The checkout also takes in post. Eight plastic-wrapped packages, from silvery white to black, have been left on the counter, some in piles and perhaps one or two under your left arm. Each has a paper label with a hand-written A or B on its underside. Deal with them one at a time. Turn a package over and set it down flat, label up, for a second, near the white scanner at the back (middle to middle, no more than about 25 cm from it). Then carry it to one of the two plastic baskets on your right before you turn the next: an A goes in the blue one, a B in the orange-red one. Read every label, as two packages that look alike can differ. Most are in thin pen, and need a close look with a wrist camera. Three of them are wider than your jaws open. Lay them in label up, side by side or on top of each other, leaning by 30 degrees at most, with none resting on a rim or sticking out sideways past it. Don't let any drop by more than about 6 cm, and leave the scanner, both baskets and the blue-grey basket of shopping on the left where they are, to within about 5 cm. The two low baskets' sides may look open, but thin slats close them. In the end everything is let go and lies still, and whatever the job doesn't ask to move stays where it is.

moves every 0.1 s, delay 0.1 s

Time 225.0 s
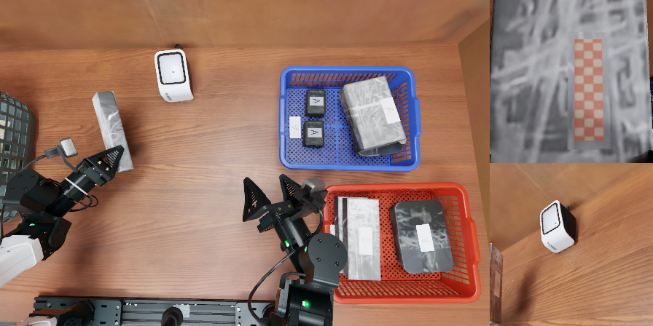C582 R502628259454526585568572515097 L419648277557533575559420490072

R418535513469473550500 L578479476480525451490
R425533511468472543500 L563482479480524461490
R432524512470472537500 L550483483481521469490
R451518506475478526500 L531481493488514480490
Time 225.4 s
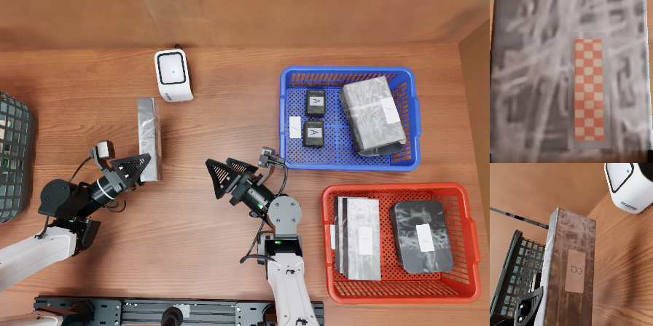C582 R477635269424506565522596517097 L442644269582511556515401496072

R466517501478483517500 L518479499495509487490
R481513496484490510500 L509482502499505493490
R487510495489494506500 L505484503502503496490
R491511494492496503500 L505484504504502497490
